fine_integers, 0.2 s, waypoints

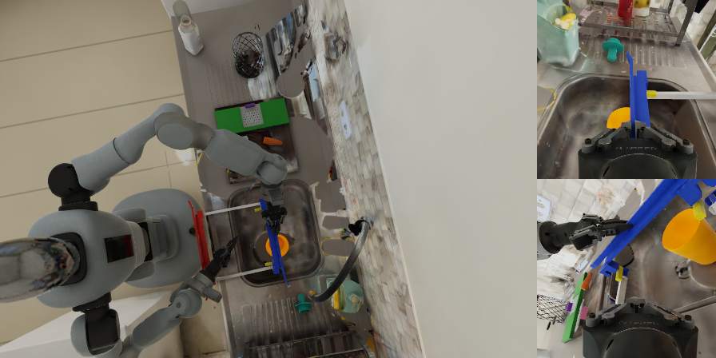R 414 -57 47, 68 60 -42, 1 -58 -82, 0. L 565 -70 72, -7 -76 -64, -100 0 10, 7. Camera 537 16 1456, 3 9 -100, 98 -19 1
41440,-5656,4740,-20639,4093,-8065,0,56477,-6959,7236,17119,-16402,6932,722

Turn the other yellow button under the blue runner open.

41447,-5653,4749,-20639,4092,-8075,0,56919,-6747,7053,17160,-16405,6929,0
